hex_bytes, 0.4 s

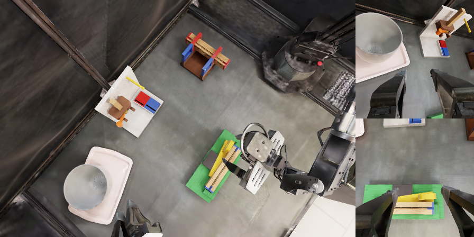R 144 606 28, -58 75 33, 55 5 84, 61. L -125 567 -115, -38 56 74, 61 -44 65, 36. Camera 766, 0 98 18, 100 0 0

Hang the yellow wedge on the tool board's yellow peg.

6CA84A8177F88557FC0B78008008008008008006CF
